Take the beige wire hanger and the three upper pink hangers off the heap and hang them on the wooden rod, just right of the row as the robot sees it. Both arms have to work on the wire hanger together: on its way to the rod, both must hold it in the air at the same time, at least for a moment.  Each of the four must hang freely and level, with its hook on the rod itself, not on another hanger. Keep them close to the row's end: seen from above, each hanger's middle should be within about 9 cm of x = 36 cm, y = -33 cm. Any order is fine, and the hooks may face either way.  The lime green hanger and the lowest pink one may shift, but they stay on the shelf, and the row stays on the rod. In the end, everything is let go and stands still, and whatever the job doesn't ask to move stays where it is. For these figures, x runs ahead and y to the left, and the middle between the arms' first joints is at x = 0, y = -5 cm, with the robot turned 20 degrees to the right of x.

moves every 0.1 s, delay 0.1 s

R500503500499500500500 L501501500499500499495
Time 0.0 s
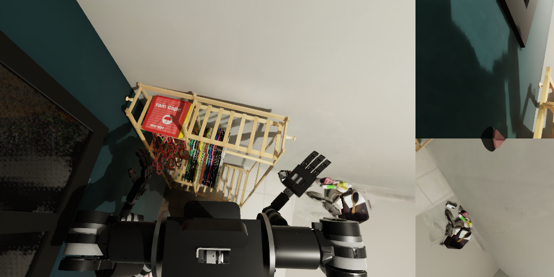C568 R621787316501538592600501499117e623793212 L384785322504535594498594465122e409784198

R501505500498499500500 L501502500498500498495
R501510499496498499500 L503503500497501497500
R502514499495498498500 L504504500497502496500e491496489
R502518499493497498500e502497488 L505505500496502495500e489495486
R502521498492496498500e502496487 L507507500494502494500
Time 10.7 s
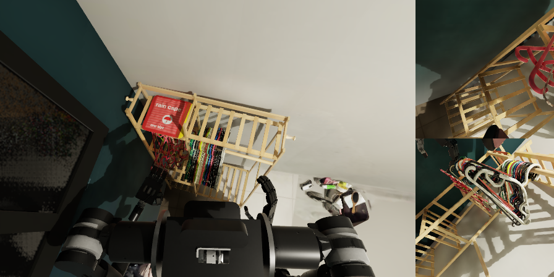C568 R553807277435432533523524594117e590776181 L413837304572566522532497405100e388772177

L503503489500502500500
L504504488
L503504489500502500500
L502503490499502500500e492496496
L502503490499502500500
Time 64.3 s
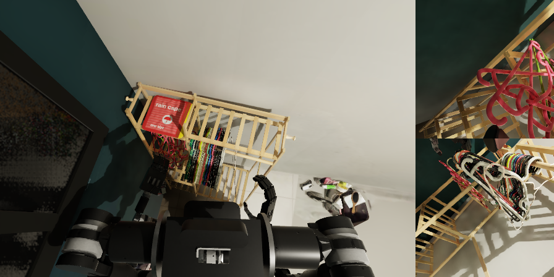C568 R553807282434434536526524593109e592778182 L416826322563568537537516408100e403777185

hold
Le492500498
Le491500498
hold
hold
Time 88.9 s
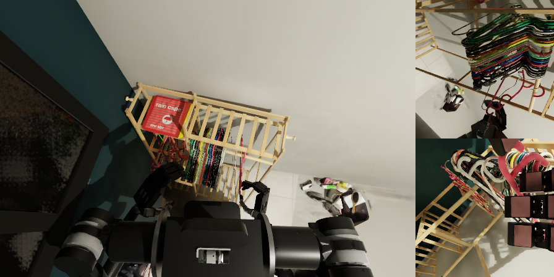C568 R545807291434433534521527594032e590781188 L451769282596482478476489404118e378766172

R500512497
R500511499
R500506499500500500505
R500501500500500500505
R500500499500500500508
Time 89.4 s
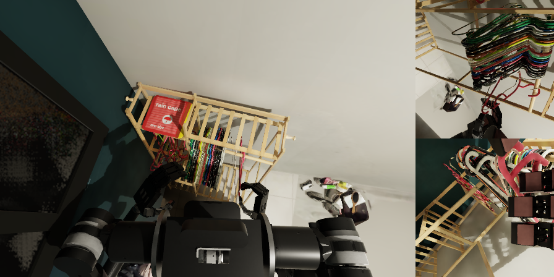C568 R544812290434433534521527594036e590783192 L451769282596482478476489404118e378766172

R500500499500500500508
R500500499500500500511
R501500498500500500508
R501500497500500500510
R501500497500500500508
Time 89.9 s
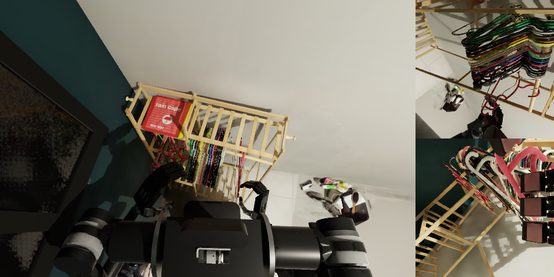C568 R545812289434433534521526594057e590783192 L451769282596482478476489404118e378766172

R505500498
R509500499e510501495
R510500498
R509499497
R510498496500500499510
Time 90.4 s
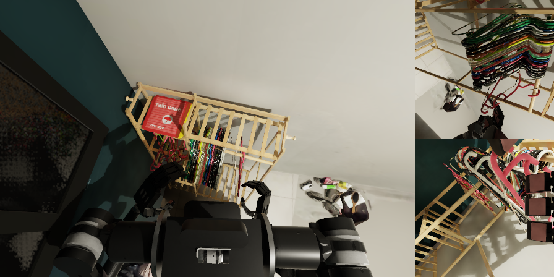C568 R549812288434433533521526594062e593782190 L451769282596482478476489404118e378766172

R510497496500500499510
R506497497
R505497496500500500513
R506497496500500500514
R506497496
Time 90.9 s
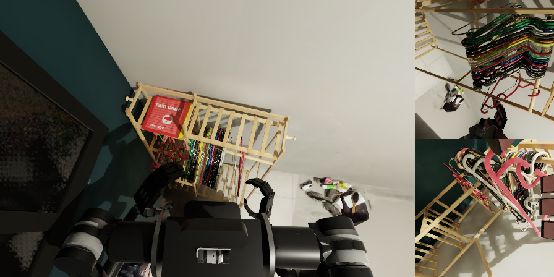C568 R552810287434433533521526594084e596781186 L451769282596482478476489404118e378766172

R506497496
R505497497500500500513
R504497497500500500513
R504498497
R504498498
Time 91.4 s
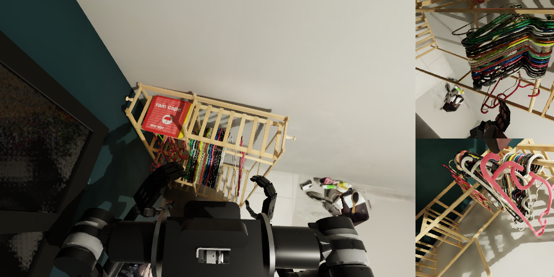C568 R555808285434433533521526594099e597780183 L451769282596482478476489404118e378766172

R504498498
R503498498
R502499498
R502499498500500500513
R502499498500500500513
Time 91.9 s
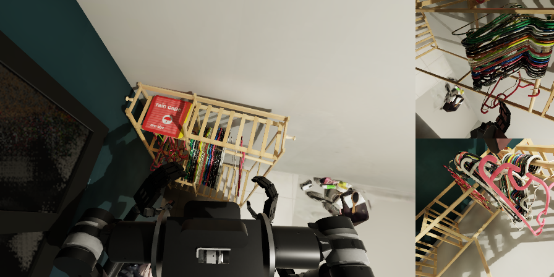C568 R556808284434433533521526594102e598779182 L451769282596482478476489404118e378766172

R502499499500500500505
R502499499
R502499498
R502499498
R502499499
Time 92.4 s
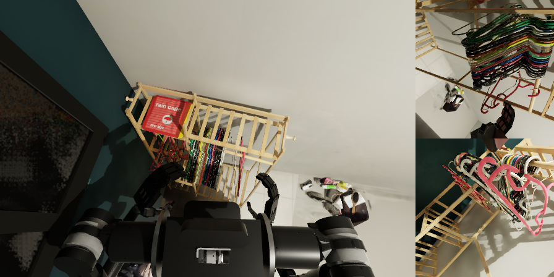C568 R557807283434433533521526594112e599779181 L451769282596482478476489404118e378766172

R502499499
R502499499
R502499499
R502499498
R502499498
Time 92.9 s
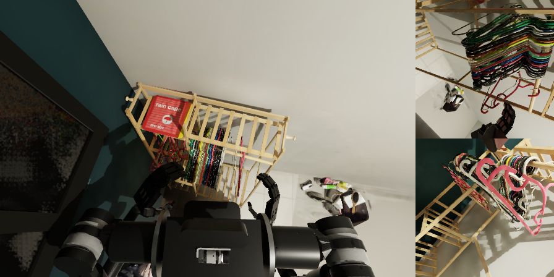C568 R558806283434433533521526594112e599778180 L451769282596482478476489404118e378766172

R501499499
hold
hold
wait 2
L494516513500497507500e501506505
L473556545501488522500e507517517
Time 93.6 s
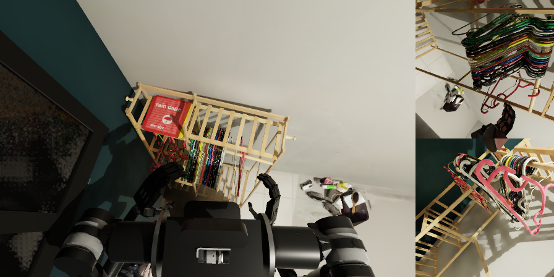C568 R559806282434433533521526594112e600778180 L451770284597484479477488403118e379768173

L442591577500478535500e514529530
L416599588498473539500e518533537
L411581574497475534500e517528536
L436549545497483521500e511518525
L475517517499494507500e504507511
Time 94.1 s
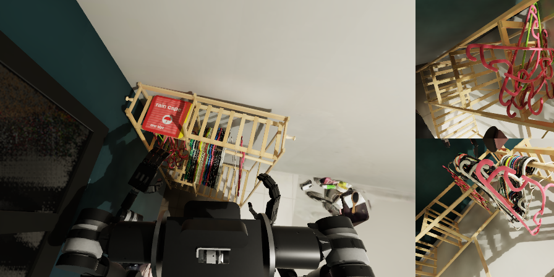C568 R559806282434433533521526594112e600778180 L417813320589542516524486404118e385779186

L496503503
hold
hold
hold
L496504501500498503483
L492509501500496507483
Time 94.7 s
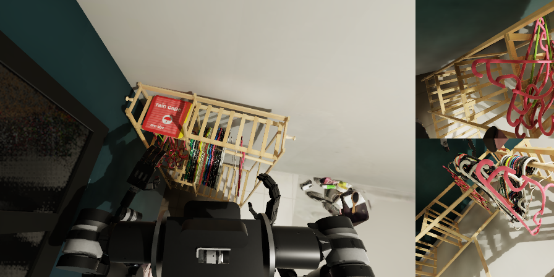C568 R559806282434433533521526594112e600778180 L413816323587546519528487405108e387781189

L492510500500495507500
L493508499500496505500
L493509499499496505485
L492510500499496506484
L492510500500496507500
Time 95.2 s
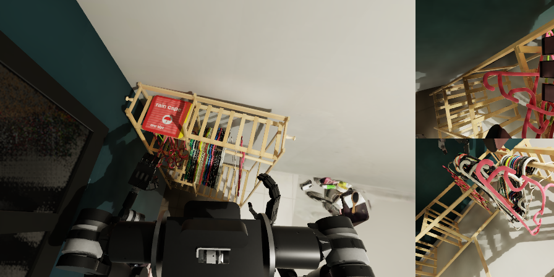C568 R559806282434433533521526594112e600778180 L409821323578556526537491408084e393780187

L493508500500496506500
L494508499499496505485e507498498
L492510499499496506484e507498498
L493511499500496506500
L494509500500496505500
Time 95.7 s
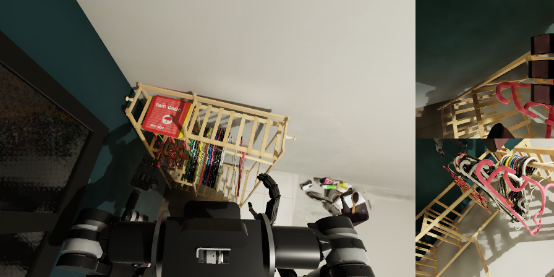C568 R559806282434433533521526594112e600778180 L404826323568566531545496411068e399779187

L495509500499497504493
L494511500500497504493e505500501
L495510500500498504500
L500511500
L500513500
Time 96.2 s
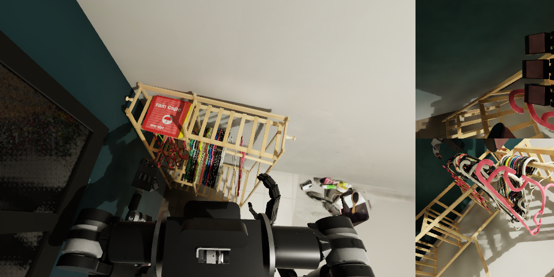C568 R559806282434433533521526594112e600778180 L401831323561571534549500413060e403779187

L500508500
L500504500
L500504500
L505503497500502500500
L510502494500504500500e486498493
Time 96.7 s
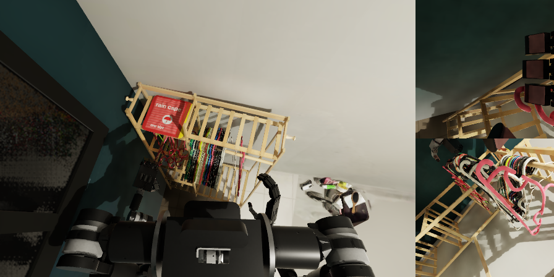C568 R559806282434433533521526594112e600778180 L402835323561571534549500413060e404779188

L509502494500504500500e484498493
L510502493500504499500
L510502493500505500500
L510502493500505500500
L510502493500505500500
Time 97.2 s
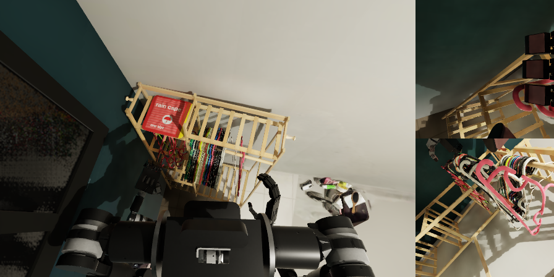C568 R559806282434433533521526594112e600778180 L407836319564571529541500409060e398779186

L511503493499505500500
L512503493500505500500
L512503493500505500500
L511503492500505500500e484498496
L511502492500505501500e483498496
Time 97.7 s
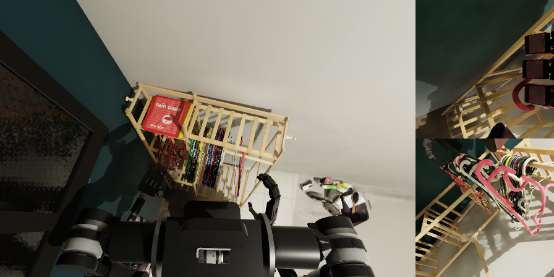C568 R559806282434433533521526594112e600778180 L413837316566571523533500406060e394778184

L506497496
L498491501500499500500
L498485502
L500481501501500500500
L503486503504503500513
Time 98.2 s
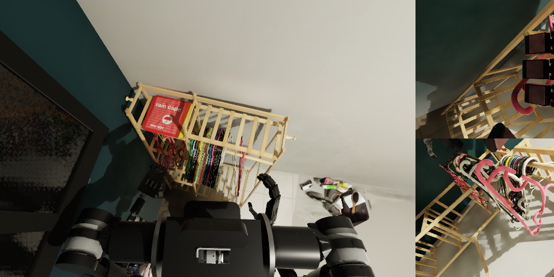C568 R559806282434433533521526594112e600778180 L414833315567571522531500405060e390777183

L504492506507504500513
L503495506506503501518
L502498504504502501514
L502499503503501500500
L502499503503501500500
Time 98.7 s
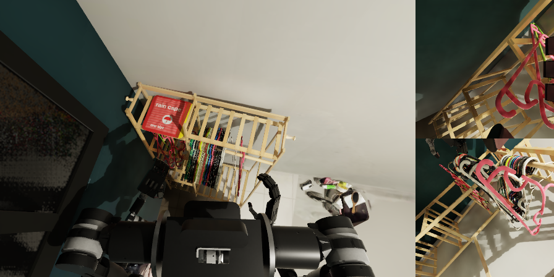C568 R559806282434433533521526594112e600778180 L416829317567569525526510404086e389778184

L502499502503501500500
L501499502502501500500
L501500502e494501502
L501500502502501500514
L502499501502502500514
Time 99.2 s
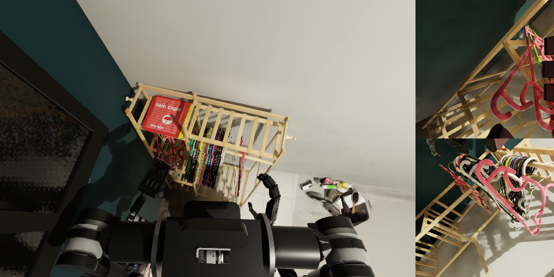C568 R559806282434433533521526594112e600778180 L417829318568569527524514404091e388778185

L501499502502501500505
L501499502
L501499502502501500500
L501499502
L501500502502501500500
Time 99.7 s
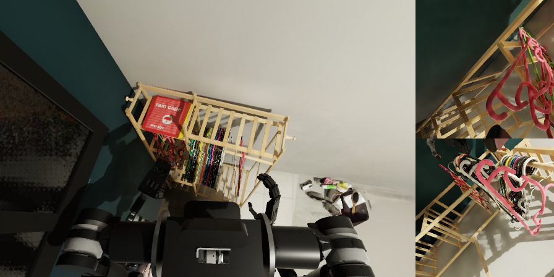C568 R559806282434433533521526594112e600778180 L417828319568568528522517404101e388779186

L501499502
L501500502502501500500
L501500501
hold
hold
